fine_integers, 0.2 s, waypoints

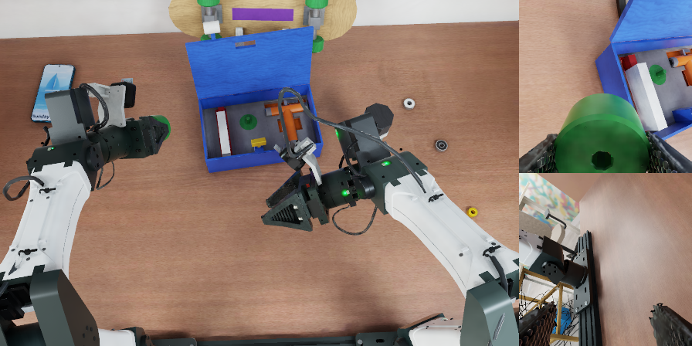R 233 1 191, -17 92 -34, 67 -15 -73, 59. L 408 223 161, 58 -42 -70, -18 -90 39, 52. Camera 23 20 891, 37 0 -93, -3 -100 -1
23311,65,19108,-17565,-8073,-3320,5856,40760,22337,16136,25489,-568,8821,5197

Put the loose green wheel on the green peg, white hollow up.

24678,-112,21829,-17754,-6556,-2596,5912,38491,19268,19104,23617,-1178,9609,1056
